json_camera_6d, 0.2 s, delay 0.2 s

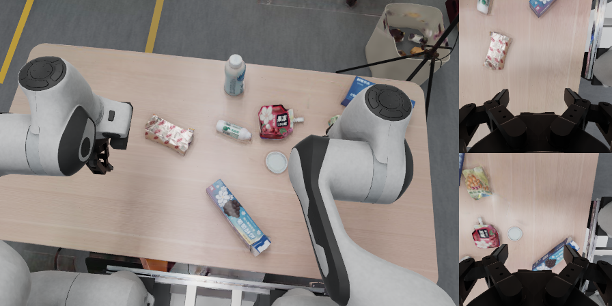R 222 33 848, -3 33 94, -10 94 -33, 85. L -273 -9 850, 1 33 94, -6 94 -33, 85. Camera 1119, 2 -34 -94
{"right": {"position": [0.222, 0.033, 0.848], "rotation": [0.994, 0.106, -0.002, -0.100, 0.938, -0.332], "gripper": 0.085}, "left": {"position": [-0.273, -0.009, 0.850], "rotation": [0.998, 0.058, -0.030, -0.064, 0.941, -0.333], "gripper": 0.085}}

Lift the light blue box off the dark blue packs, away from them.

{"right": {"position": [0.222, 0.033, 0.848], "rotation": [0.994, 0.106, -0.002, -0.100, 0.938, -0.332], "gripper": 0.085}, "left": {"position": [-0.233, 0.005, 0.883], "rotation": [0.973, 0.146, -0.177, -0.203, 0.906, -0.370], "gripper": 0.085}}
